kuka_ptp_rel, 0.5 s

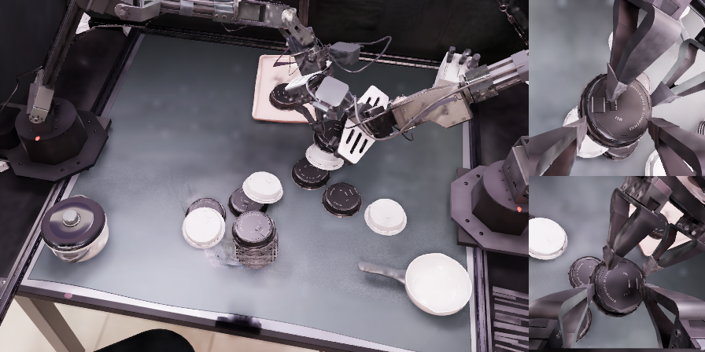R joints 12 -11 45 -49 42 58, 47 -124 128, 41 48 -77, 91 -30 30, 54. L joints 21 32 -15 -40 57 46, 77 -101 124, -44 -47 -77, -89 31 33, 54. Camera -718 -121 982, 59 11 -80, 18 -98 0

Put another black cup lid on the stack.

R: PTP_REL {A1 15.53, A2 15.77, A3 -22.79, A4 4.19, A5 14.32, A6 4.10}
L: PTP_REL {A1 -14.07, A2 -16.30, A3 23.11, A4 0.11, A5 -13.94, A6 -7.86}
